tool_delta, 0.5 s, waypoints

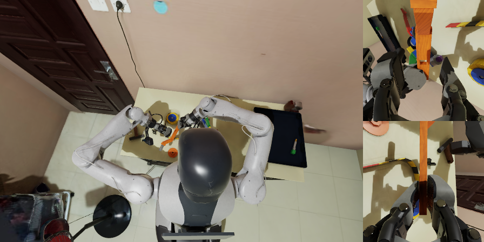R -24 1045 339, -73 58 -35, -68 -69 26, 10. L -99 1021 294, 68 68 -26, -57 72 39, 47. Camera 1227, -1 94 34, 100 1 0

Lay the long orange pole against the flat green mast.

R500500500500500500490 L503501519500501499499
